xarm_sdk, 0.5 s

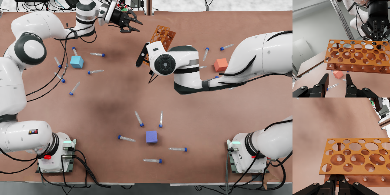R 403 -22 239, 55 6 -83, 76 -45 47, 8. L 612 67 271, -42 -90 -8, -79 41 -46, 36. Camera -91 18 1045, 35 1 -94, 0 -100 -1
right.set_servo_cartesian([402.8, -21.8, 239.1, 150.4, -17.0, 68.6])
right.set_gripper_position(80)
left.set_servo_cartesian([612.0, 66.6, 270.8, -100.1, -62.3, 163.8])
left.set_gripper_position(340)

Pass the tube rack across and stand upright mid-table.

right.set_servo_cartesian([412.5, 3.0, 248.9, 148.8, -16.9, 75.9])
right.set_gripper_position(2)
left.set_servo_cartesian([616.3, 59.5, 279.3, -90.1, -60.1, 156.0])
left.set_gripper_position(341)
